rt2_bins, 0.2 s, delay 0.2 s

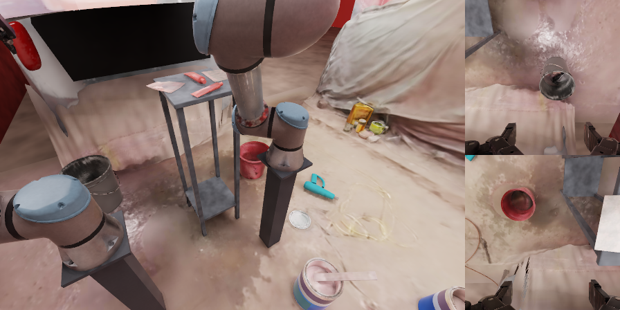R 383 -423 1067, 50 0 -87, 2 100 1, 88. L 371 400 1084, 52 -1 -86, -1 100 -2, 82. Camera -452 149 1213, 67 -38 -64, -50 -86 -2

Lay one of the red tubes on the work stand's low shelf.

0 133 102 99 128 133 132 0 126 82 124 127 122 127 82
